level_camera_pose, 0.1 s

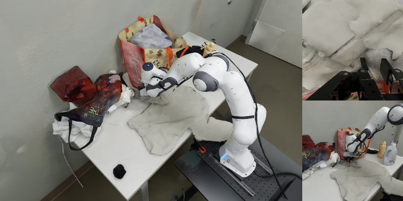R -28 1188 1083, -2 97 25, -99 0 -11, 25. Camera 1218, 0 76 65, 100 0 0
R493797521498597525401500489025

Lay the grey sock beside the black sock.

R493798521498597525401500490023
